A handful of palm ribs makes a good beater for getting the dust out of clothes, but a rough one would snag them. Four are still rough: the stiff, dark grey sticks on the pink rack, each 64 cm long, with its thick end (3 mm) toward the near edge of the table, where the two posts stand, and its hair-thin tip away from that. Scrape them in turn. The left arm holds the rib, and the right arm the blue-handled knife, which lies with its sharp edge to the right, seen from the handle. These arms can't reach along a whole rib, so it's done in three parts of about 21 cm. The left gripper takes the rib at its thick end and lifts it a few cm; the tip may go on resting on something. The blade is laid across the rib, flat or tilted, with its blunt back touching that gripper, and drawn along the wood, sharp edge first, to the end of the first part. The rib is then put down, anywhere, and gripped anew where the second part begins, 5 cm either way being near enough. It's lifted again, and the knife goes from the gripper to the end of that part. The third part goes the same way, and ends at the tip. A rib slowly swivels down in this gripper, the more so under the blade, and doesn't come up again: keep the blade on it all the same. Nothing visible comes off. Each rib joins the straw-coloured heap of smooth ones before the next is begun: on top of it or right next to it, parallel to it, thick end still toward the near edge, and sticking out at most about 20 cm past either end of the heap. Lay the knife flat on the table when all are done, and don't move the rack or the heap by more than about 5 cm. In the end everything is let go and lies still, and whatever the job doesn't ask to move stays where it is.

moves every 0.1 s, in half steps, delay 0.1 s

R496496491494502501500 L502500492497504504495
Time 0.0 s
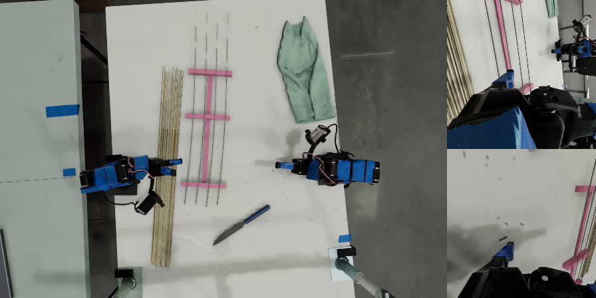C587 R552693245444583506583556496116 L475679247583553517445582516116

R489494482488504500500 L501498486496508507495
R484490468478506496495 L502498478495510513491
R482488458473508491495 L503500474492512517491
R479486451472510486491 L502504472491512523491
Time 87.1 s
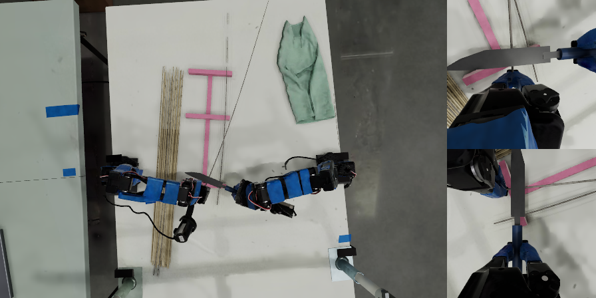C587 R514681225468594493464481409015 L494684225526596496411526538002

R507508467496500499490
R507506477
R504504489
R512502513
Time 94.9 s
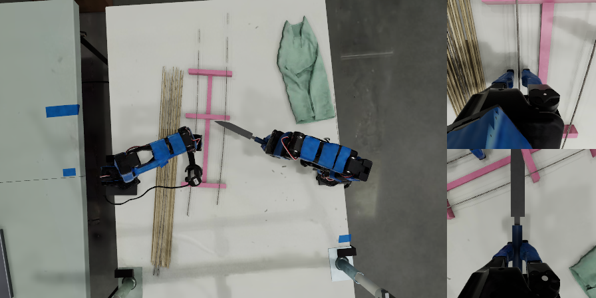C587 R535675262476597508457497410015 L483696261501600500400501506016

L515498497500500498494
L509500496500500500494
L503502495500500500495
L503500495500500500495
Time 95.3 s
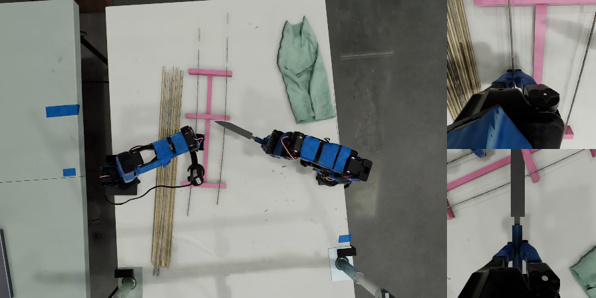C587 R535675262476597508457497410015 L485696262502600500400502506004

L503500495
L503500495
L503500495
hold
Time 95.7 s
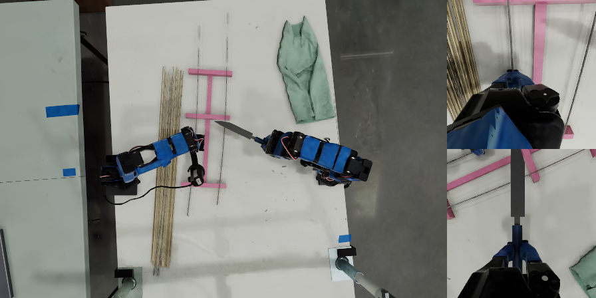C587 R535675262476597508457497410015 L485696261501600500400501506002

L504478493501500496506
L507456487503502495500
L513456464505510487500
L522466443506514479500
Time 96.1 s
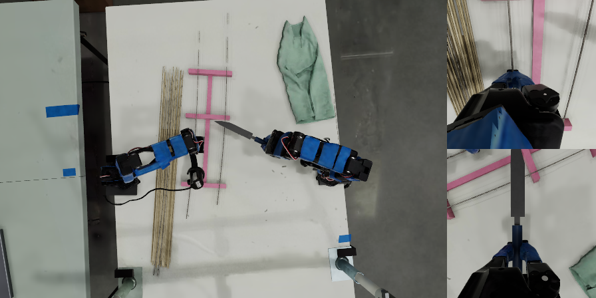C587 R535675262476597508457497410015 L485692259502600501400502507002

L516476442504514482500
R492500490500500502490 L516478442504516482500
R482500480497498504490 L519480435502516480500
R479500475 L518480430500518480500
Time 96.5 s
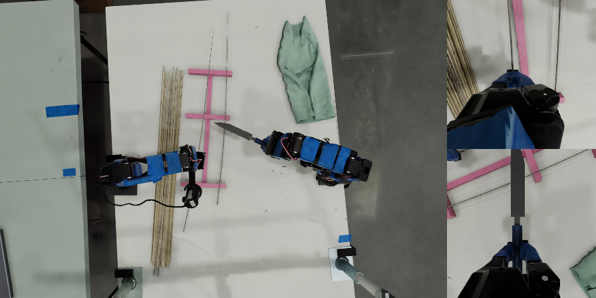C587 R534675261475597508459497409015 L488687247514599502402513517002

R472500466497498505490 L518478430498518479500
R468502457495496505490 L518476430498518479500
R470502459495496503490 L517478436496518481500
R465502452495496503490 L515484446497514483500
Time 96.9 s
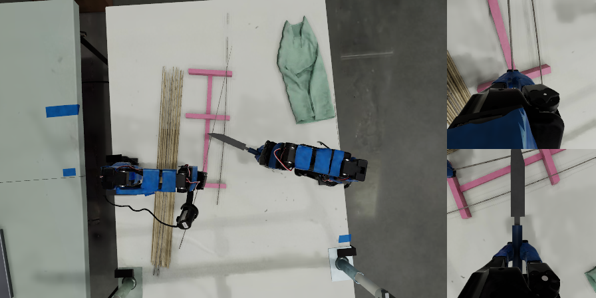C587 R530675253474596504461494408015 L492684234526597499407525528002

R461504441493494503490 L514488450497512487500
R471504453496494501490 L509490465496508489500
R472502456496496501490 L506496483499506494500
R465502450496496501490 L501504496
